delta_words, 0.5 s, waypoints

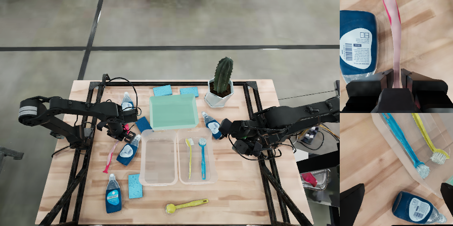R 247 757 211, -34 94 -7, -80 -25 54, 79. L -261 885 270, -7 97 -22, -90 3 43, 10. Camera 928, -1 91 42, 100 1 0

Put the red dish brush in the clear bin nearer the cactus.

R right 0 tipaway 0 open 1 L right 96 up 97 near 5 tipaway 4 ccw 6 tipright 14 close 10
